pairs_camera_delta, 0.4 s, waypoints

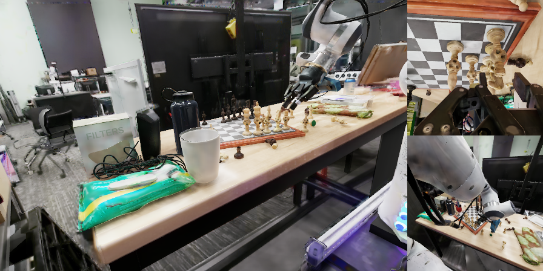R 330 -114 764, -57 82 8, 26 28 -92, 42. Camera 273, -9 -95 -31

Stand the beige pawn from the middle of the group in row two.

position x=+58 y=-54 z=-8 rotation rx=+1.6 ry=+20.5 rz=-18.3 grip=-14
